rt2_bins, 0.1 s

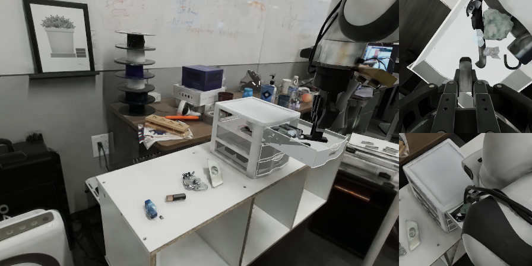R 519 -67 166, -1 0 -100, 64 -77 -1, 17. Camera 272 515 393, 70 -59 -40, -61 -79 7

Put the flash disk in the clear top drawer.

0 127 128 125 128 128 128 254
